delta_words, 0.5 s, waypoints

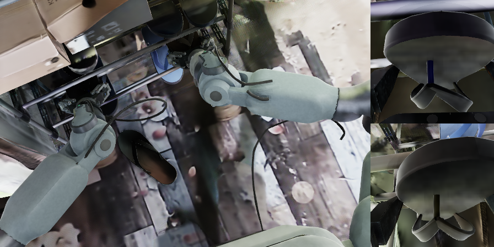R -3 1028 480, -28 69 67, -92 0 -39, 91. L -289 1040 353, -29 70 65, -91 0 -41, 94. Camera 1339, 0 97 23, 100 0 0

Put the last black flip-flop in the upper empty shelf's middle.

R down 2 away 2 tipnear 1 open 10 L right 0 tipaway 0 open 7
